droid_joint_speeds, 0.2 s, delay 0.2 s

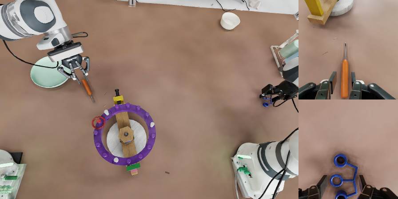R joints -12 7 -17 -162 11 168 -22, 299 -718 12, -1 0 -100, -31 -95 0, 65. L joints -5 24 -22 -125 -23 125 143, 363 233 61, -51 -27 -82, -47 88 0, 32. Camera -3 7 706, 38 -11 -92, -4 -99 10

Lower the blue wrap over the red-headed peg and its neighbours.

[-0.01, 0.01, 0.01, 0.01, 0.02, 0.00, -0.02, 0.27, 0.00, 0.00, 0.00, 0.00, 0.00, 0.00, 0.00, 0.64]
